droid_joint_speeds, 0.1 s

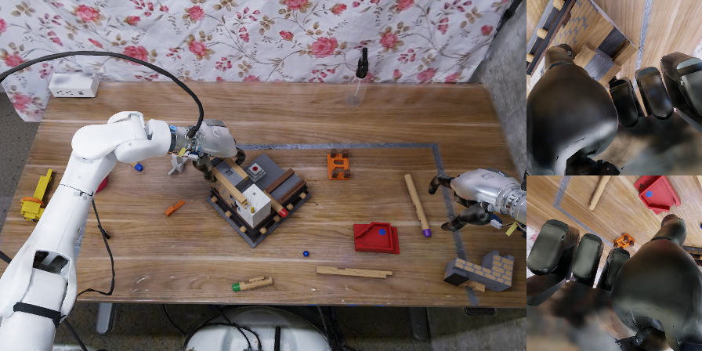R joints -88 -72 43 -109 -5 17 49, 468 -382 271, -3 26 -97, -99 -11 0, 69, tips -6 -132 242, -6 -216 242, 9 -150 145, 31 -152 139, 49 -153 126. L joints 5 35 38 -70 44 -53 -39, 611 101 172, -1 1 -100, 70 -71 -1, 60, tips -38 138 229, -39 212 227, -17 159 128, 3 163 122, 21 171 111. Camera 109 -12 1041, 49 1 -87, 2 -100 0

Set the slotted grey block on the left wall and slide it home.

[0.00, 0.00, 0.00, 0.00, 0.00, 0.00, 0.00, 0.25, 0.000, 0.000, 0.000, 0.000, 0.000, 0.000, 0.000, 0.000, 0.000, 0.000, 0.000, 0.000, 0.000, 0.000, 0.000, -0.01, -0.01, 0.00, 0.01, 0.01, -0.01, 0.00, 0.83, 0.000, 0.000, 0.000, 0.000, 0.000, 0.000, 0.000, 0.000, 0.000, 0.000, 0.000, 0.000, 0.000, 0.000, 0.000]
